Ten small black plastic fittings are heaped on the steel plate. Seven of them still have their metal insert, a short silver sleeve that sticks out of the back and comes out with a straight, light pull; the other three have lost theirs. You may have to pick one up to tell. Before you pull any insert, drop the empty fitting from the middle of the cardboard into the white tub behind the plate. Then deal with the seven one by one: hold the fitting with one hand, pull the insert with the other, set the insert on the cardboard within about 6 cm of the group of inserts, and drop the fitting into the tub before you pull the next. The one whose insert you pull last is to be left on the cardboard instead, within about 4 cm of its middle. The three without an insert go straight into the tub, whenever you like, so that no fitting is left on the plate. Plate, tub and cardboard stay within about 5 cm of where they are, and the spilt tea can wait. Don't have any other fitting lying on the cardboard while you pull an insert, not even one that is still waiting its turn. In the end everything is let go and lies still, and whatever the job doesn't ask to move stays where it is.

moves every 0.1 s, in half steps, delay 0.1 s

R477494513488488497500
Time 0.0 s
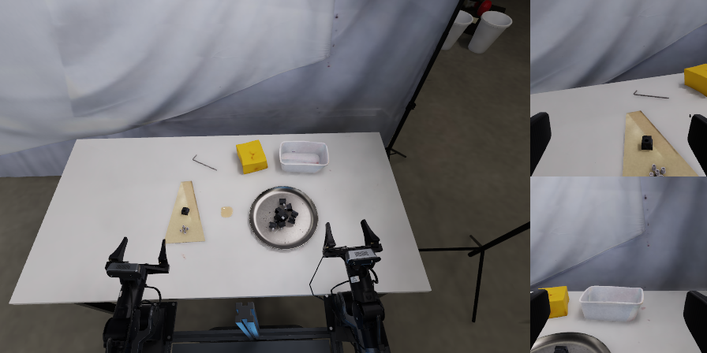C558 R560698332489493599599507511100 L415706322499508600599517499100

R453486526476476495500
R434480537468470492491
R426480542466468492491
R448488531476478493495
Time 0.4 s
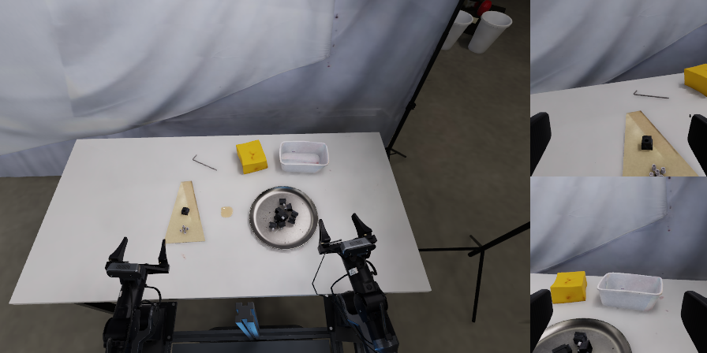C558 R552696336477506597597507523094 L415706322499508600599517499100

R444496531478480493495
R438500537476478491495
R440500535478480491500
R434504533479480489495
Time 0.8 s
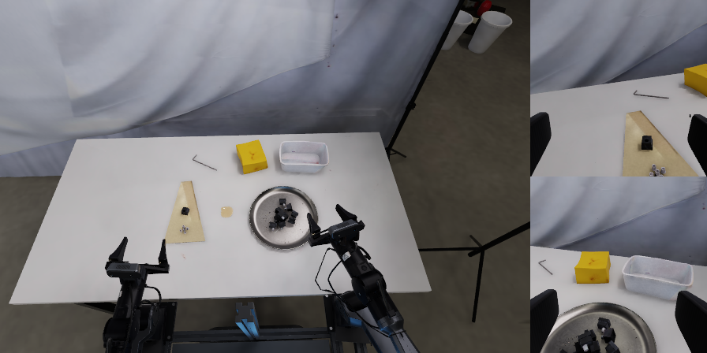C558 R543696341465521591594506534087 L415706322499508600599517499100

R428514530479478487495
R426518528479478487500
R425524524479480485500
R423528522481480485500
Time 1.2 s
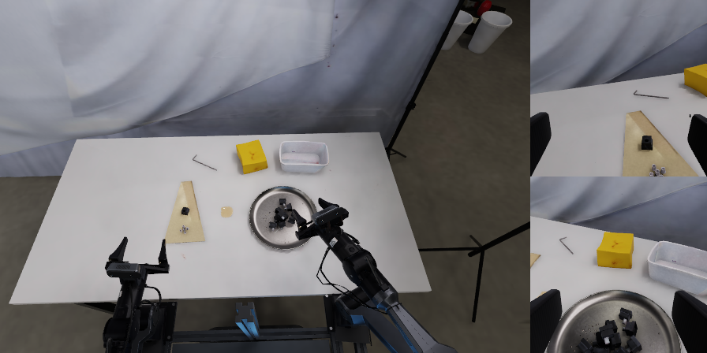C558 R531699346456534583589505545082 L415706322499508600599517499100

R421530520481480485500
R421532518483482483492
R421532518483482481492
R419534520485482481495
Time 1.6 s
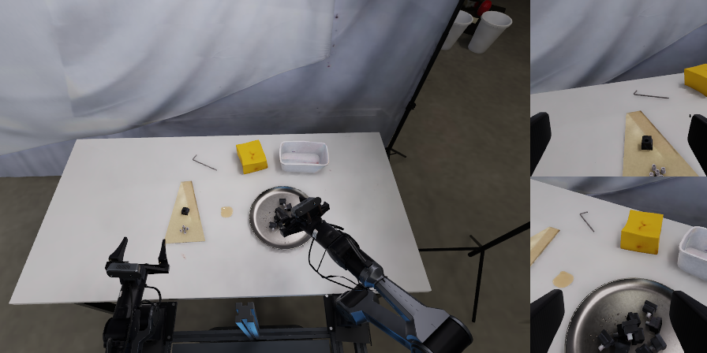C558 R518704349450548572583504555077 L415706322499508600599517499100

R441528515489488485500
R441524515491488487495
R435526517491488485500
R423532520489484483500
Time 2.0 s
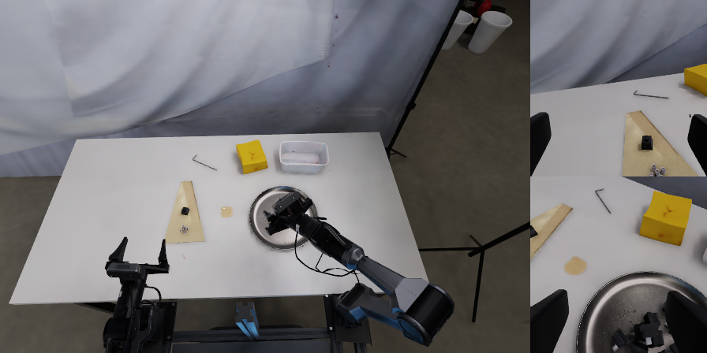C558 R508710351449558564579501561071 L415706322499508600599517499100

R443524515493488488500
R441524513493488486495
R435528515493486486495
R423532518491484483500
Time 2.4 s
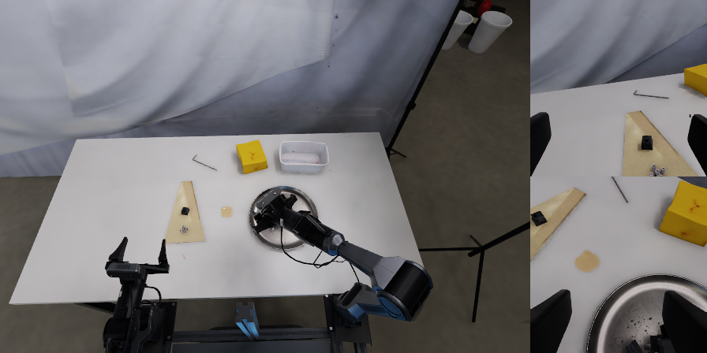C558 R497715354450565557574498567067 L415706322499508600599517499100

R443524513495488488500
R441524513495488488500
R435528515495486486500
R427532516495484486500
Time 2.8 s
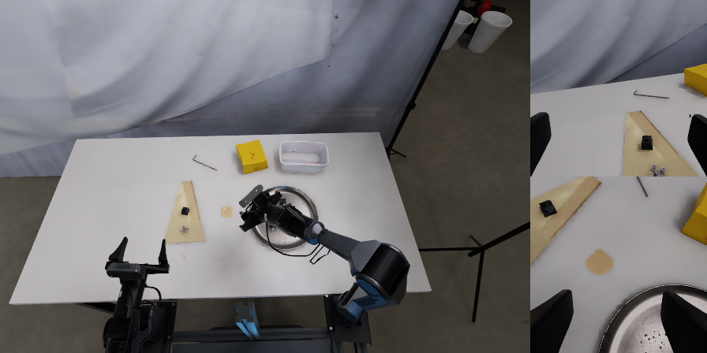C558 R487720356451571551569496572065 L415706322499508600599517499100

R423534516493482486492
R421534516493480488492
R431528512495482490500
R429528512494480492500
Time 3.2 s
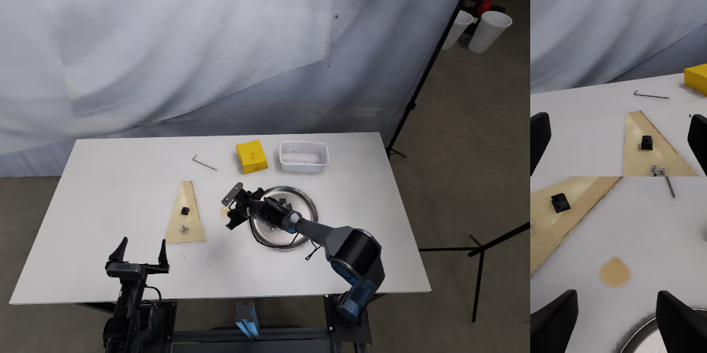C558 R475726359452576543561494579058 L415706322499508600599517499100

R427530512492480492500
R441524511494482494500
R441524509494482496494
R437524511496480496494
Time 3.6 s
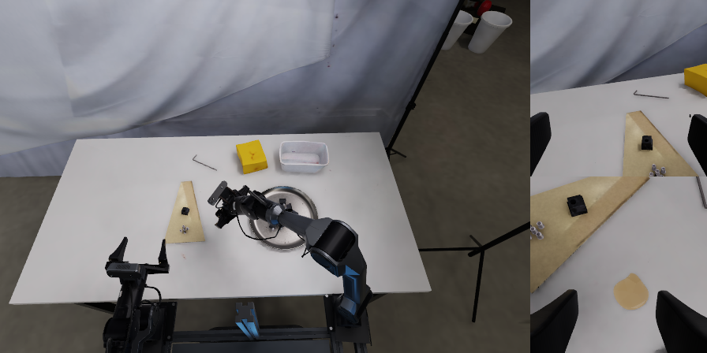C558 R464731361451579536553494585057 L415706322499508600599517499100

R431526512496480498494
R431528510496478500500
R438526507496480500500
R442522507496480502500
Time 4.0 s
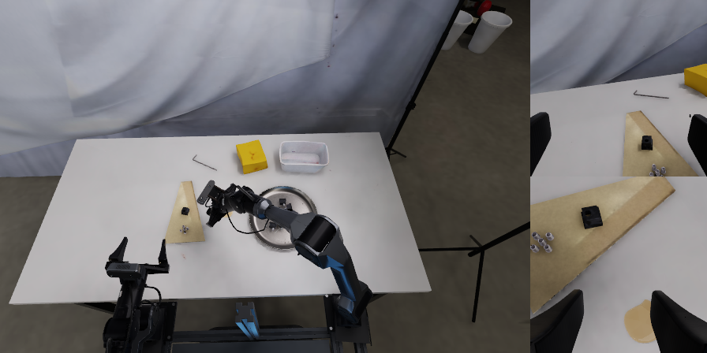C558 R454736364448581529544496590050 L415706322499508600599517499100

R446518507496482502491
R450516507498482504491
R454514506498484504495
R458514504500484504500
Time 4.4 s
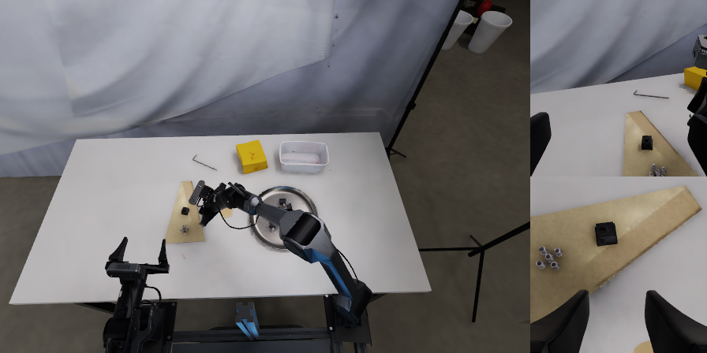C558 R445740365445580522535498594041 L415706322499508600599517499100

R462512504500486504500
R464510504500486504500
R466508504500486504500
R470506502500488504500
